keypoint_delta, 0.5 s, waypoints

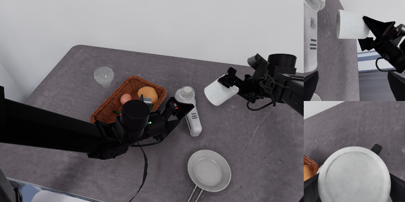R 268 468 483, -37 61 70, 83 56 -4, 79. L 94 454 343, 84 21 50, 30 -95 -10, 87. Camera 631, 0 75 66, 100 0 0

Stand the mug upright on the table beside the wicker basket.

R499502468505445505402433514 L515497533477451515523470502
